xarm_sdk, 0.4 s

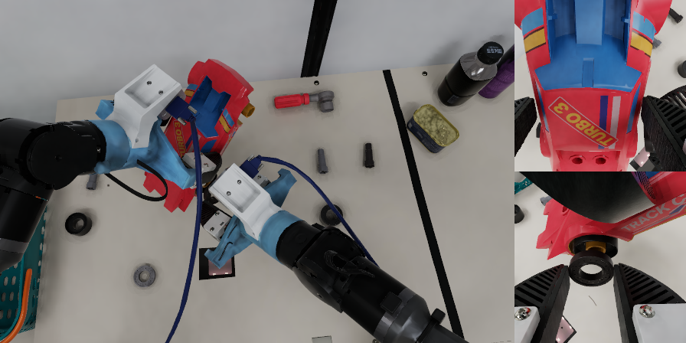R 330 3 168, 56 52 -64, 68 -74 -1, 39. L 409 41 227, 38 -44 -81, -74 -67 1, 93. Camera 169 -44 723, 33 -3 -94, -11 -99 -1
right.set_servo_cartesian([329.8, 3.1, 168.4, -179.4, -49.9, 42.0])
right.set_gripper_position(347)
left.set_servo_cartesian([409.0, 41.1, 227.3, 179.0, -35.7, -47.1])
left.set_gripper_position(831)

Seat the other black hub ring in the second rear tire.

right.set_servo_cartesian([335.8, 4.9, 163.2, -179.9, -49.5, 41.8])
right.set_gripper_position(229)
left.set_servo_cartesian([409.0, 41.1, 227.3, 178.9, -35.8, -47.0])
left.set_gripper_position(480)
